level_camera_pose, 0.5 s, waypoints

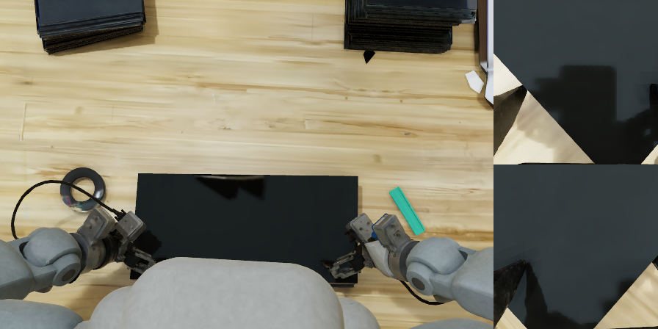R 193 1383 104, -43 89 18, 75 23 62, 101. L -201 1382 109, 44 89 14, 71 -24 -66, 101. Camera 1443, 0 98 20, 100 0 0
R548846276457589518575523562101 L450846277544589514571476434101

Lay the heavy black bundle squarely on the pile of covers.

R542842275452586517572528564101 L457842276549586514569471434101
